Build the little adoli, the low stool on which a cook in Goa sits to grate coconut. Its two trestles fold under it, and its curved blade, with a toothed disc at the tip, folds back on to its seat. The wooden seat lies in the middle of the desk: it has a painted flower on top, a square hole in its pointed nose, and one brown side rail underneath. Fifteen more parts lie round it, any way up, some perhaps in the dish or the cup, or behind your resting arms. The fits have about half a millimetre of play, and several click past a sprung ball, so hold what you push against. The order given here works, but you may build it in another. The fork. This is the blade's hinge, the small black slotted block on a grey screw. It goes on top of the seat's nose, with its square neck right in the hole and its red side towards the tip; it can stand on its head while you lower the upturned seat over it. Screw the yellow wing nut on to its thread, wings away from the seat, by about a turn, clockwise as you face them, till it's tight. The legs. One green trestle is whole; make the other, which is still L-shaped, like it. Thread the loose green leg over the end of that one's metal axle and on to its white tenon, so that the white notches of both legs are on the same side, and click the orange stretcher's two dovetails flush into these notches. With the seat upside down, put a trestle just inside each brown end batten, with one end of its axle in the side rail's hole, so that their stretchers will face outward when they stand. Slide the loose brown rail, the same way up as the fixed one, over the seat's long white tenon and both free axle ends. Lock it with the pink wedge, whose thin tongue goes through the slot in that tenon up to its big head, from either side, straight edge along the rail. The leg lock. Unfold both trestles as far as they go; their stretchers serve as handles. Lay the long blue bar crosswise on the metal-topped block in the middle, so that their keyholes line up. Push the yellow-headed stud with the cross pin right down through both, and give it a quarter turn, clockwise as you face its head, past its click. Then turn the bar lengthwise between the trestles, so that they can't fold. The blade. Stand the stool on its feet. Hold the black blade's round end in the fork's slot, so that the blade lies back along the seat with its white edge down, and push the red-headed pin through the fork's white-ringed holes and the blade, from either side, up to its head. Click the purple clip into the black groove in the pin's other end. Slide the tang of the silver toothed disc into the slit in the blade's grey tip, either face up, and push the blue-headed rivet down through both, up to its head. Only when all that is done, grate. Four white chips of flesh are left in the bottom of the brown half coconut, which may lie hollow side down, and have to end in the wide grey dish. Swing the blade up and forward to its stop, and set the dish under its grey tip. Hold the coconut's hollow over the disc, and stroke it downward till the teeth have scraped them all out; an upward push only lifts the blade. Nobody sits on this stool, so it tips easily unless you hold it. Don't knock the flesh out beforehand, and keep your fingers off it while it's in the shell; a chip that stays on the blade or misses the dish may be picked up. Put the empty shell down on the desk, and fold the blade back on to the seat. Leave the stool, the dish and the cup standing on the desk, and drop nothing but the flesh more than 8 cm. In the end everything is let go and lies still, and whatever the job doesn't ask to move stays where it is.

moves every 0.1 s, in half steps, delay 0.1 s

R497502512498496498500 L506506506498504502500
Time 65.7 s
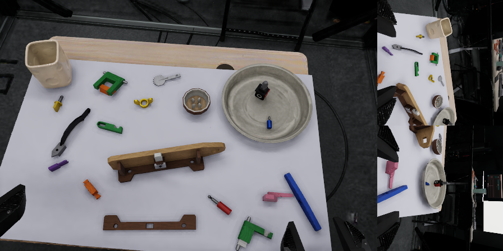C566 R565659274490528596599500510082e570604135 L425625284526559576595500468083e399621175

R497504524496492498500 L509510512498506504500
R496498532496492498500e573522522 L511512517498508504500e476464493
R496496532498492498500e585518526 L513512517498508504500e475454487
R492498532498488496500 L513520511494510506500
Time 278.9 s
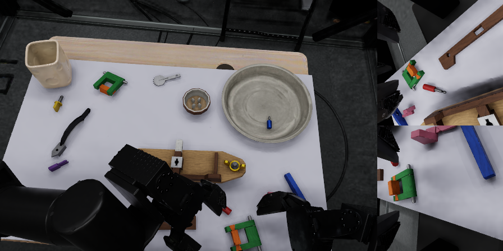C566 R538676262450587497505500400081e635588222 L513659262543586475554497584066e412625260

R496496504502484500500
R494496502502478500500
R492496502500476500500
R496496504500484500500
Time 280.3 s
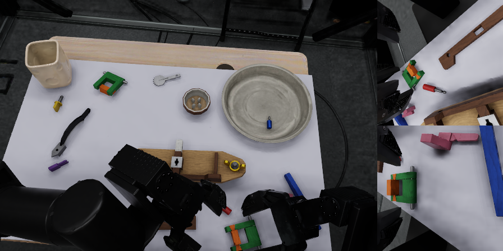C566 R534679263454588489524501403072e632592230 L513659262543586475554497584066e412625260

R492514496
R494516498
R494514498
R496508498
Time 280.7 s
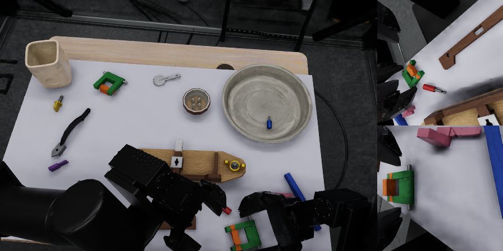C566 R533682263454588489524500403072e631593232 L513659262543586475554497584066e412625260

hold
hold
hold
R500502500500500500460
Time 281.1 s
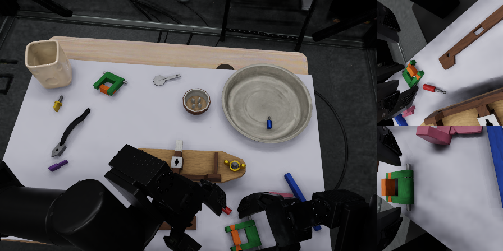C566 R533682262454588489524500403072e631594232 L513659262543586475554497584066e412625260

R500502500500500500460
R500500500500500500460
R500500498500500500460
R500500500500500500460
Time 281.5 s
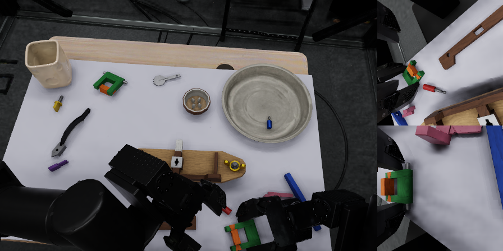C566 R533683262454588489524500403055e630594232 L513659262543586475554497584066e412625260

R500500500500500500460
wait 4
L496496508514508497500
L493494516528514495500
L491496518532518494500
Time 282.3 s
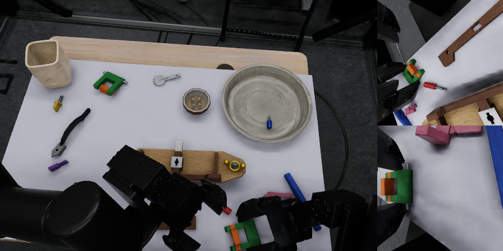C566 R533683262454588489524500403055e630594232 L513659263544587479557491581066e410624260

L493496516532518494500
L491496518534516496500
L491496516534518496500
L491496516532520494509
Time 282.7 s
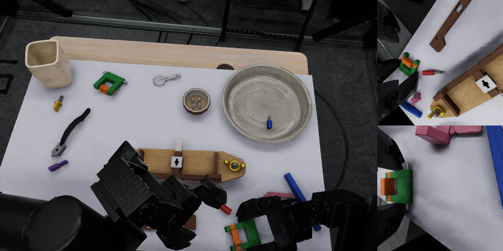C566 R533683262454588489524500403055e630594232 L512657267547588495566469569066e403619258

L491496516532518494509
R498488504 L491498512522512497508
R496478508 L496500504512508499500
R491470512500498500490 L498500506510504499500
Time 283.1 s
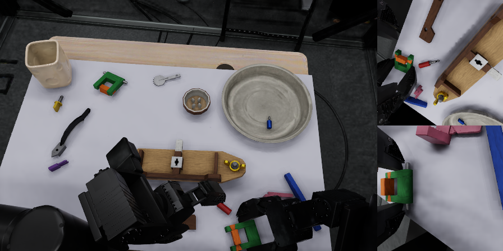C566 R533681263454588488524500403055e630594232 L510657270550586506571455554075e397615254

R491470512 L498500506510504499500
R491470514500500502490 L498500504510506499500
R491470512498500502490 L498498506510506499500
R493474512 L498498504508504498500
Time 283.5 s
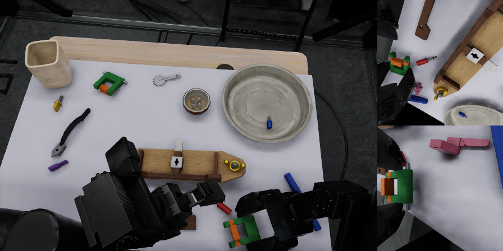C566 R531676264453588487524498403055e630592234 L510656271551585511573450548075e394613253

R491476518 L498498504508504498500
R489478519498500500490 L498500504510506499500
R487478523 L498500506510506499500
R489478525498500502490 L498500506508504498500
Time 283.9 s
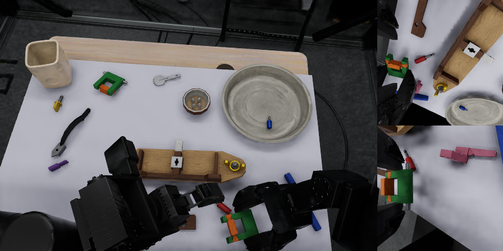C566 R529672267453587485524497403055e629591237 L510656272553584514574446541075e392611251

R489478523 L498500506510504499500
R487478523498500502490 L498500504510504499500
R487478521496498500490 L498500502508506498500
R493486518 L498500502506504498500
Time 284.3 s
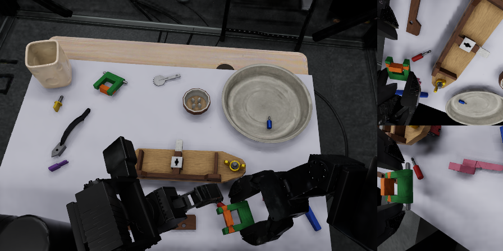C566 R527668271453586483525495403055e627591241 L509655273555582518574443535075e390610249

R491486520e491508512 L498500506506502498500e495504488
R487484519498500502490 L498500504508504498500e495504486
R485482523496500504490 L498500506508504498500
R487484521 L498500508508504498500
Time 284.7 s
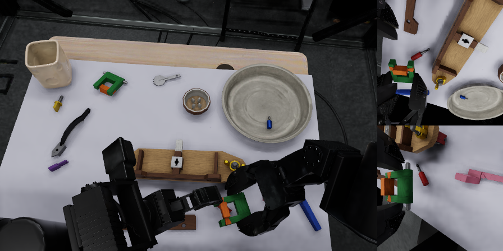C566 R525665274453586481526493404055e624592245 L509655273556580521574440530075e389610247

R485482523498500500490 L498500508510504499500
R485482523496500500490 L496500508510504499500
R487482525 L498500504508506498500
R491486520 L498502502506504500500
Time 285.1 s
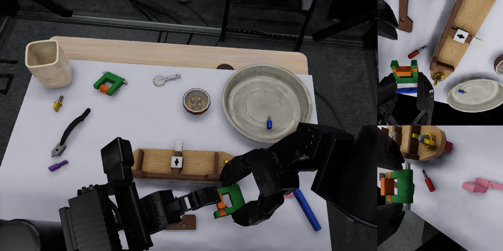C566 R522662278452585479526490404055e622592249 L509654275558578524574437523075e387608245

R489486517498500502490 L498502506506502500500
R487486519 L498500504508504498500
R485484525496500502490 L498500506510504499500
R487482523 L496502506508504498500
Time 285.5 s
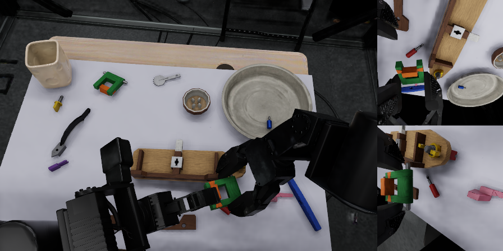C566 R520659282452585477526489404055e619591253 L509654276560576527574435517075e385607244

R487482525498500502490 L498502504508504498500
R485482525496500502490 L496502506508504500500e493500486
R485484525 L498500504508506498500
R489488519498500502490 L498500506506502498500
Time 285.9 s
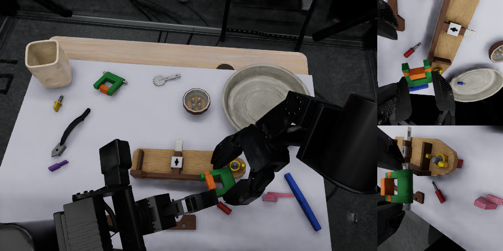C566 R517656286451584475526486405055e616591257 L508654276562573529574434510075e384606242

R489486517 L496500506508502498500
R487484519496498502490 L498500506508504498500
R485480523 L496502504508506500500
R487482525498500502490 L498500506510504499500
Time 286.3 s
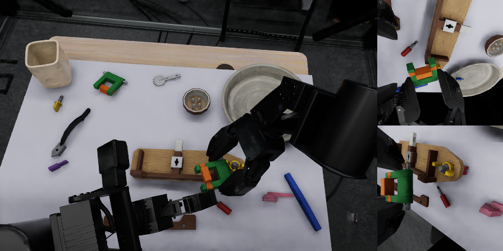C566 R515654290451583472527484405055e613590260 L508653277563571531574432504075e383604240

R485482523496500502490 L498500506510504499500
R485482523 L498502504508504498500
R485482525498500502490 L496502506508504498500
R489486517 L496502504506504500500
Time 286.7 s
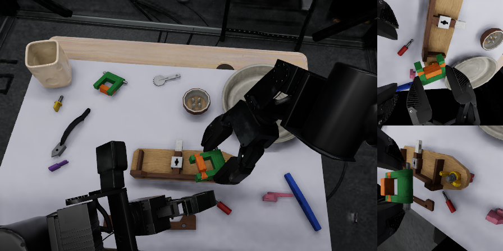C566 R512651294451582470528482406055e609590263 L508653279565567534572431497075e381603238

R496492508 L496500508516510499500
R498496502 L495494516528514493500
L489500517532516494500
L489502515530516496500
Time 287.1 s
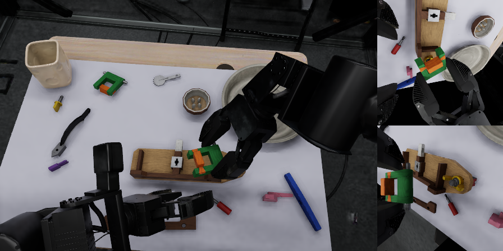C566 R511650296450581470528482406055e608589264 L507651281571559538569430480075e379600235

L489502515530516496500
L489498515532518496500
L487500515532518496500
L489500517532516496500
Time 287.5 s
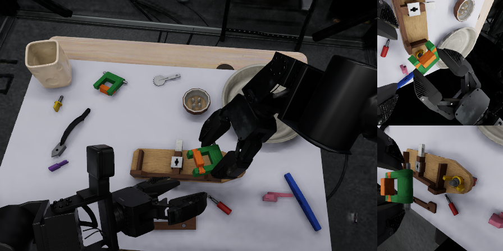C566 R511650296450581470528482406055e608589264 L506650284579546541562435455075e377596231

L489502517530516496500
L491500516530514496500
L491502512518508497500
L494502508516508497500
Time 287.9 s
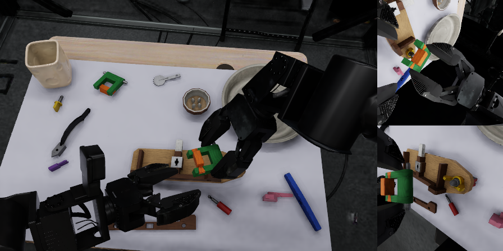C566 R511650296450581470528482406055e608589265 L504649287585534541553445435075e377595230

L495496512522512495500
L495500512520510497500
L496500510518510497500
L498498508518510495500
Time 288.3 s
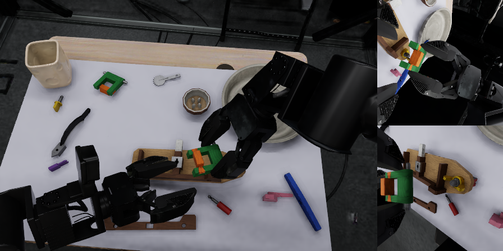C566 R511650296450581470528482406055e608589265 L504648289589525538546455423075e377596230

L498500510516508497500e502516496
L500500506514508497500
L498498508514506497500
L498496508514506497500
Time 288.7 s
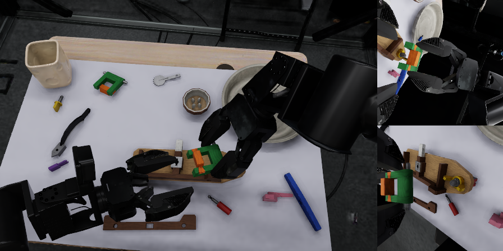C566 R511650296450581470528482406055e608589265 L503648290591520536541462417075e377598229

L498496508514508497500
L498496508514508497500
L498496508512506497500
L500496508512506497500
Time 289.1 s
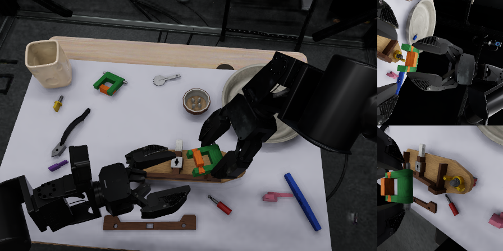C566 R511650296450581470528482406055e608589265 L502647292593515532535469412075e378599230

L500496508514508497500
L500496508514508497500
L498496508514506497500
L500494508514506497500
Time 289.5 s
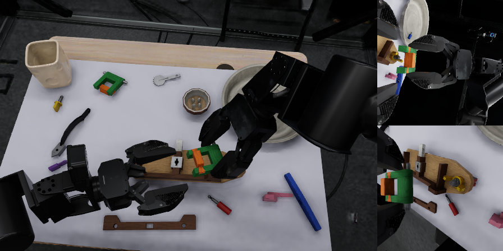C566 R511650296450581470528482406055e608589265 L502646293595510529530477407075e379601231

L500498506508504498500
hold
hold
L502496500
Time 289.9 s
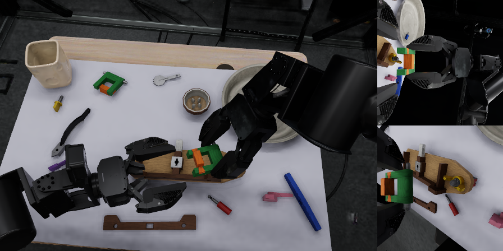C566 R511650296450581470528482406055e608589265 L501646294596508527528481406075e379603232

L502496500
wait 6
L508500502
L514502503
L516506505
L514506505
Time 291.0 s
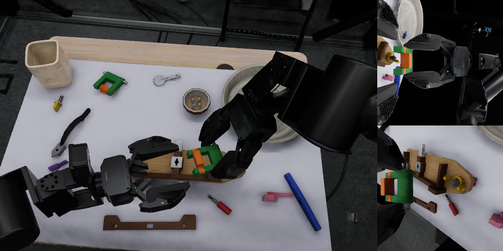C566 R511650296450581470528482406055e608589265 L504646294596507527528482406075e380604232

L512506505
L508504502
L506504502
L508504504
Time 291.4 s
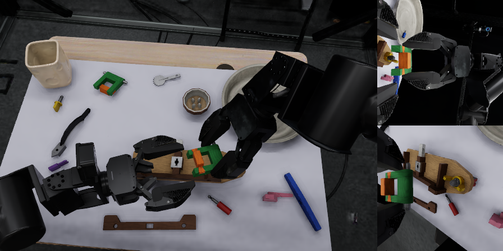C566 R511650296450581470528482406055e608589265 L506646294596507527528482406075e381606234

L510504504
L508504504
L506504502
L506504502
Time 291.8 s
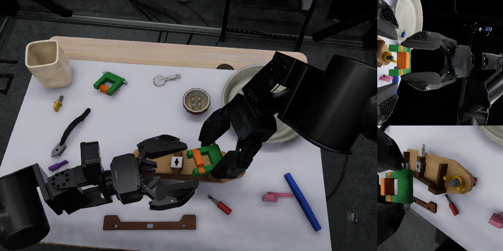C566 R511650296450581470528482406055e608589265 L508647295596507527528481406075e382607234

L504504502
L504504504
L506504504
L508502504
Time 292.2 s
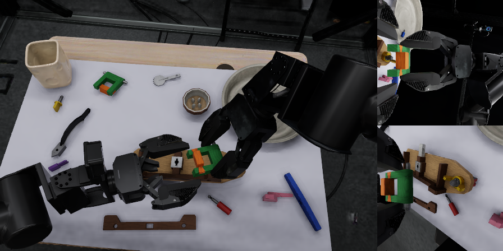C566 R511650296450581470528482406055e608589265 L509647295596508527528481406075e382608235

L506502502
L506504502
L508504502
L508504502
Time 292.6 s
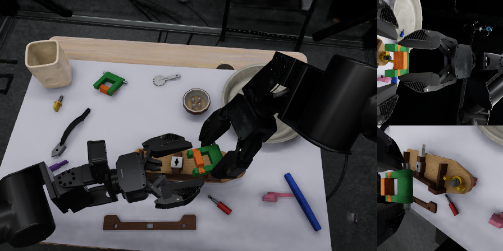C566 R511650296450581470528482406055e608589265 L510647296596507527528482406075e383609236

L504504502
L500504502
L498504502
hold
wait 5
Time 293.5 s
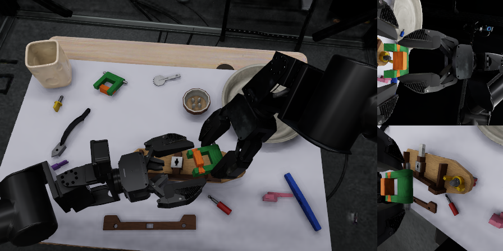C566 R511650296450581470528482406055e608589265 L511647296596508527528481406075e384609236

L498502502
hold
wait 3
L500500500500500502460
L500500500500500502460
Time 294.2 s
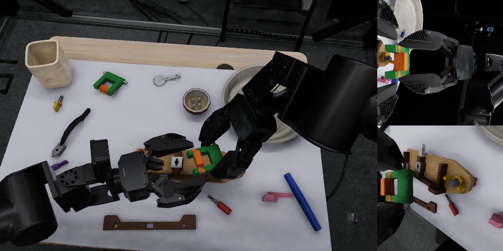C566 R511650296450581470528482406055e608589265 L511648296596508527528481406073e384609236

L500498500502500500460
L500500500500500500460
L500500500500500500460
L500500498500500500460
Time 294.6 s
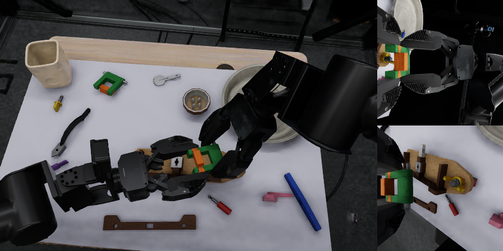C566 R511650296450581470528482406055e608589265 L511648296596509527528482406055e383609236

hold
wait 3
R500500500498500500516
R500500500498500500516
R500500500500500500514
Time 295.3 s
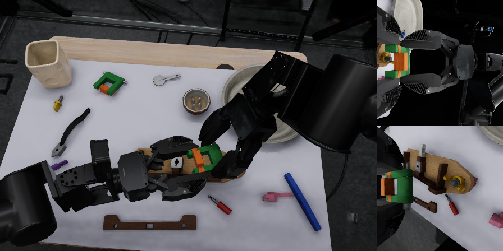C566 R511649296450581469528481406059e608589265 L511647296596509527528482406055e383609236

R502500502500500500508
hold
hold
hold
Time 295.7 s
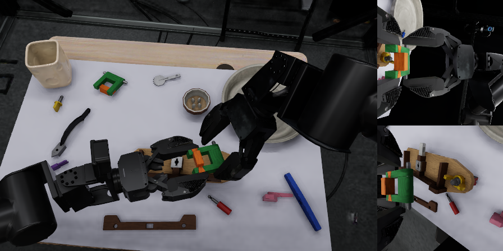C566 R511649296450581469528481406070e608589265 L511648296596509527528482406055e383609236

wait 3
R512484507
R521468513
R523458519
R523458519
R513476511
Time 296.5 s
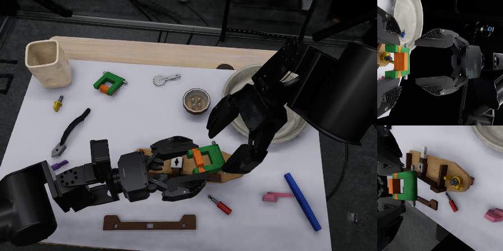C566 R515644298450581469528481406070e609586264 L511647296596509527528482406055e383609236

R504492504
hold
hold
L492502504488490499490
L486504507474478499490
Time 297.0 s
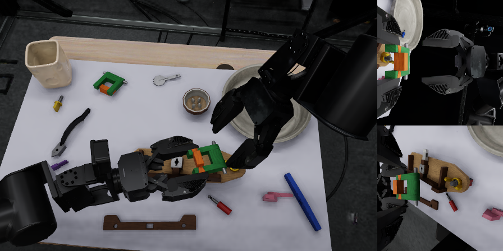C566 R516641299450581469528481406070e610585264 L510647296596509528530480406055e383609236

L484508505468476500490
L484506503468478498490
L482504503470476498490
L482506503468476500490
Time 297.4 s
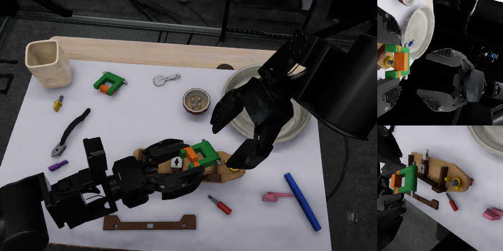C566 R516641299450581469528481406070e610585264 L507648299589516542545461420055e381605233

L484504501468478498490
L484502505470478498490
Re502488500 L484500505470476498490
Re502486500 L484500505470476498490
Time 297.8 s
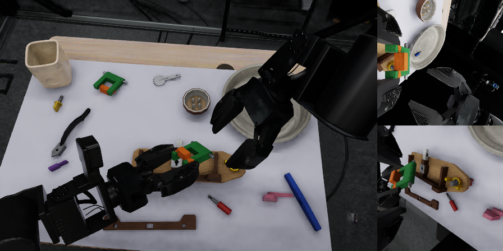C566 R516641298450581469528481406070e610585264 L502650300579528554559443443055e379602231

R502500504 L484498505470476498490
L484498507470476498490
L484496507470478498490
L484496509472478499490
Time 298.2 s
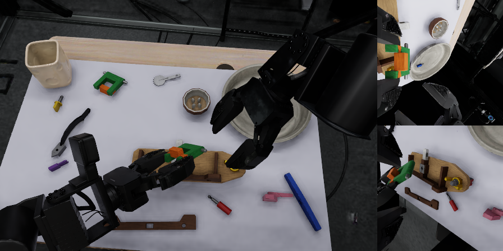C566 R516641299450581469528481406070e610584264 L499651301571539559566433466055e378600230

L483494511472476499490e502508498
L486496509470476498490e504512500
L488496507470476496490
L488496507472476497490
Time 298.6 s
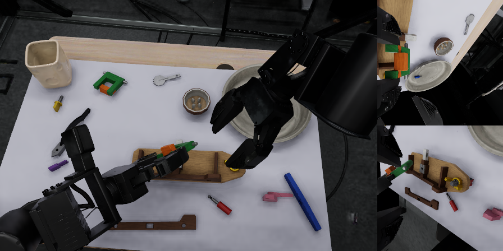C566 R516641299450581469528481406070e610583264 L494652302560553560570429494055e379601231

L488494507472476497490
L488494507472476497490
L490494509472476497490
L490494509472478497490
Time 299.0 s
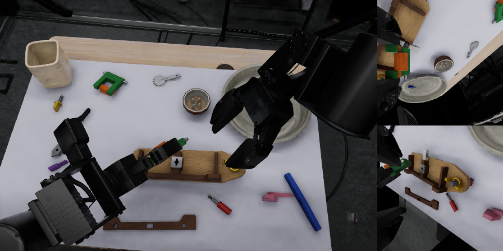C566 R516641299450581469528481406070e610583264 L490653303549566557568430523055e380604233

L489494511472478497490
L487494511472476499490
R492508500504492496500 L490492509476480499490
R484518499508482492500e477486519 L494494510482484497490e521530513
